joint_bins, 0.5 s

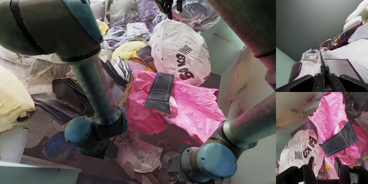R joints -38 -94 -65 -116 70 5, 468 -43 616, 22 -26 -94, -70 63 -34, 46. L joints -60 -106 -103 8 137 -149, 546 661 553, 19 95 -24, 66 -31 -69, 3. Camera -89 -19 867, 52 14 -84, 21 -98 -3

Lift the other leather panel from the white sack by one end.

127 122 134 123 131 136 133 129 135 126 122 121 134 0
